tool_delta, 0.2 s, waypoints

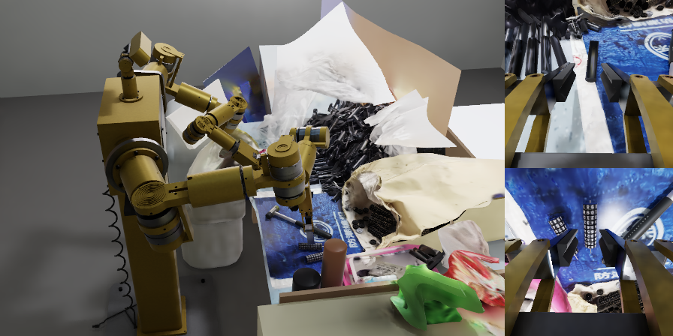R 188 1154 1298, 18 98 -1, 5 0 100, 31. L 118 1161 1602, 79 61 -8, -10 0 -99, 36. Camera 1211, 0 56 83, 100 0 0

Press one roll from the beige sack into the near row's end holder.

R500500500500500500501 L500500500500500500502
